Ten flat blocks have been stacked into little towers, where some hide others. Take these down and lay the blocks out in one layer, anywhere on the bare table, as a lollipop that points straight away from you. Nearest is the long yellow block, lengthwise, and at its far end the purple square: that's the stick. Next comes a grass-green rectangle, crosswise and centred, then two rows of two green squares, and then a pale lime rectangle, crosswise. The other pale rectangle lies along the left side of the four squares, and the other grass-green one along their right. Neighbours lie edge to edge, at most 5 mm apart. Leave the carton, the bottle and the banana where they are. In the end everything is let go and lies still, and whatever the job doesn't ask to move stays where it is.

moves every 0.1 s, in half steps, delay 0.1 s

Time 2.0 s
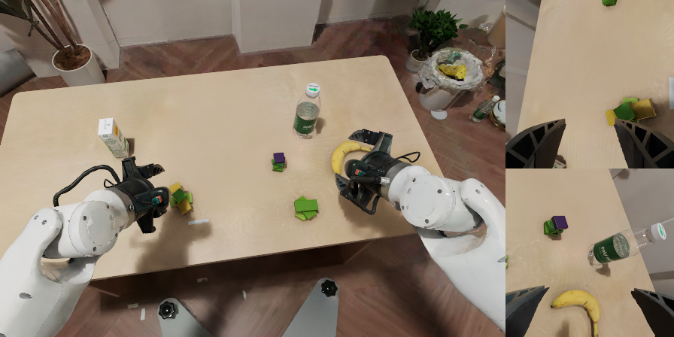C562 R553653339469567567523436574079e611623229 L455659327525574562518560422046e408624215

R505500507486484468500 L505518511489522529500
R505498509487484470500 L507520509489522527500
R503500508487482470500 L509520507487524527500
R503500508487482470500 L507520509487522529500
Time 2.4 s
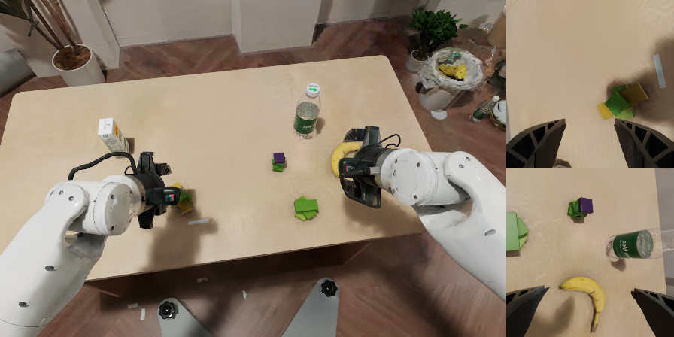C562 R554655338478581555499444583079e612617240 L456664328518584551493553415046e409621225

R501500506485484470500 L505520509489522529500
R499500506485484470500 L505520507489524527500
R497500508487482472500 L504518504487522527500
R497500508487482472500 L504516504487522529500
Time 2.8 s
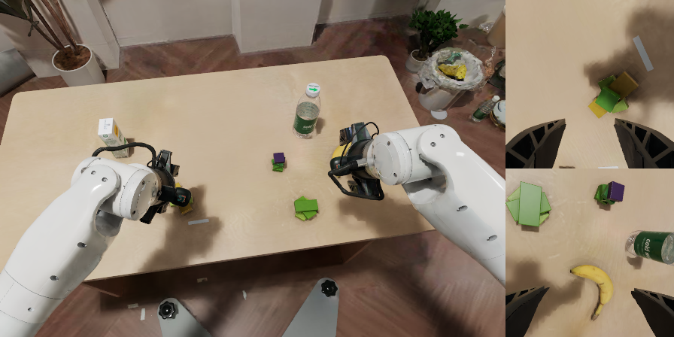C562 R555657338493591541475458587079e607611251 L456669329505592540466539414046e412617235

R499500506487484472500e480460550 L506514505489522527500e513470546
R495498506492490483500e492458537 L504510504492514515500e502470532
R503494508492488481500 L498508504492514519500
R506498505487484474500 L498510504489518525500
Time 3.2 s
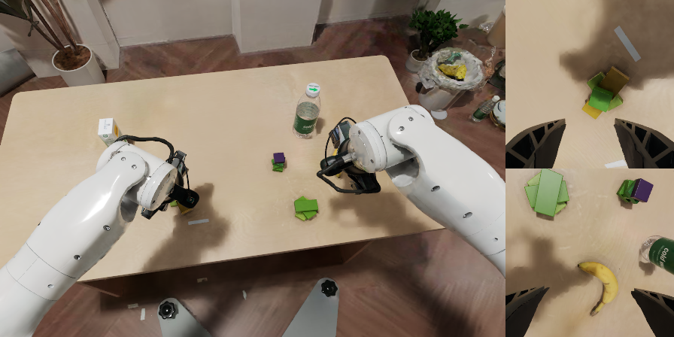C562 R555658338504594533461471587079e603605260 L456671329495594533450526417046e415613243

R498500504485482470500 L504510502489522527500
R495498506485484470500e470426555 L500508502489522529500e520468540
R501492508486482468500e468412555 L500506500487524529500e519460542
R506482515487482468500 L498502504487524529500
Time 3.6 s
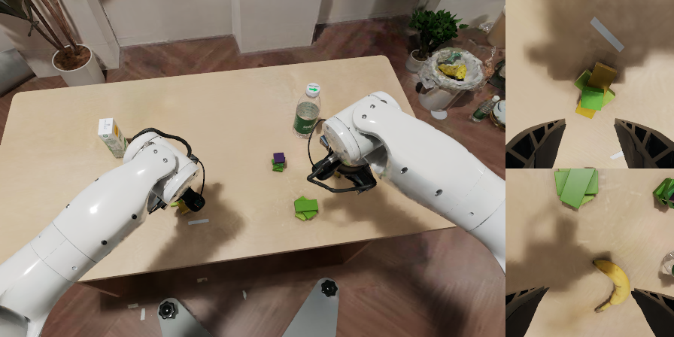C562 R555661337519596522447491585079e598598267 L457673329483595527436510424046e419610249

R501484512494490481500 L498500504492512517500
R499488508501498494500 L500500502499502506500
R500496502
hold
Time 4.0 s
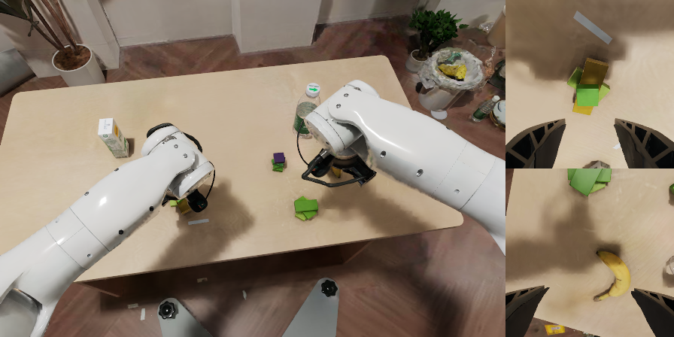C562 R555659339528594520442500581079e594590272 L457673330476594524430500429046e422607253

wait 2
L502516502
L504532504
L504538500
L502532498e503488508
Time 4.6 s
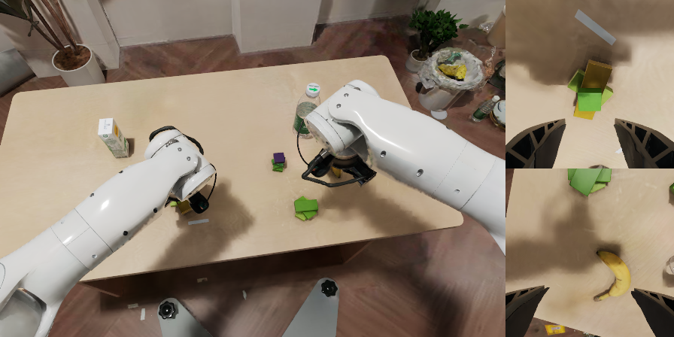C562 R555659339528594520442500581079e594590272 L457677330475594525430500429046e423607253

L502526500e501482510
L496510504
L498510502
L502512500
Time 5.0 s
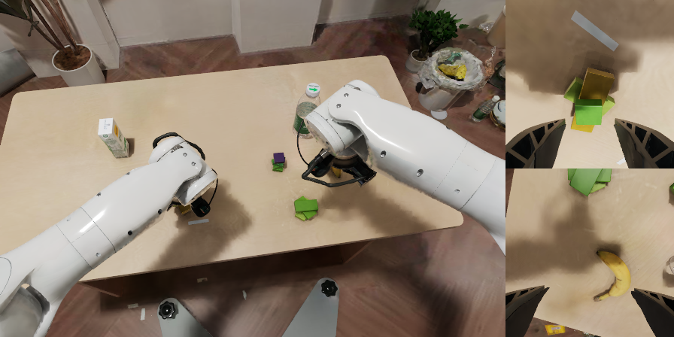C562 R555659339528594520442500581079e594590272 L457681330475594525430500429046e423606255

L502516500e501488506
L502516500e501484508
L498512502
L500508500
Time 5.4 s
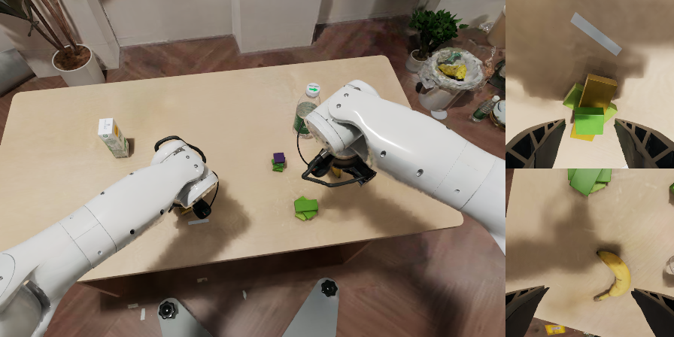C562 R555659339528594520442500581079e594590272 L457685330475594525430500429046e423605255

L502504500
hold
hold
hold
L502502500500500498473
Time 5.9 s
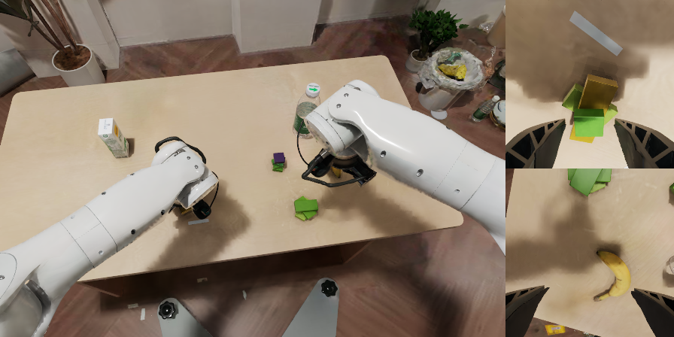C562 R555659339528594520442500581079e594590272 L457685330475594525430500429046e424605256

L500502500498500500473
L500500500498500500485
L500500500500500500493
L500500500500500500493
